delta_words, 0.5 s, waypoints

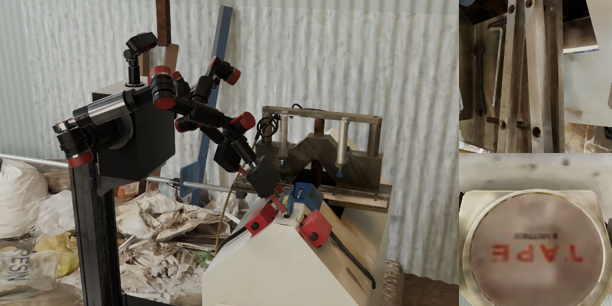R 177 739 1547, 60 79 -16, 26 0 97, 64. L 74 714 1817, 61 71 35, -27 60 -75, 67. Camera 836, 0 34 94, 100 0 0

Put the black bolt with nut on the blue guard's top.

R left 1 down 1 tipaway 0 open 6 L away 1 ccw 1 open 1
